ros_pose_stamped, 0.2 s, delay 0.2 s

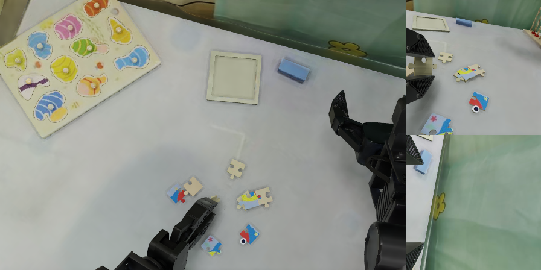R 477 -220 157, 80 12 -59, 16 -99 0, 103. L 210 14 53, 73 -35 -59, -64 -4 -77, 27. Camera 168 13 1033, 18 4 -98, 24 -97 0
right_pose: {position: {x: 0.4771, y: -0.2199, z: 0.1571}, orientation: {x: -0.889, y: -0.070, z: -0.451, w: 0.033}}
right_gripper: {position: 0.1030}
left_pose: {position: {x: 0.2097, y: 0.0141, z: 0.0527}, orientation: {x: -0.586, y: 0.671, z: -0.418, w: 0.177}}
left_gripper: {position: 0.0269}

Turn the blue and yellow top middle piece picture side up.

left_pose: {position: {x: 0.2121, y: 0.0111, z: 0.0549}, orientation: {x: -0.274, y: 0.849, z: -0.314, w: 0.325}}
left_gripper: {position: 0.0123}
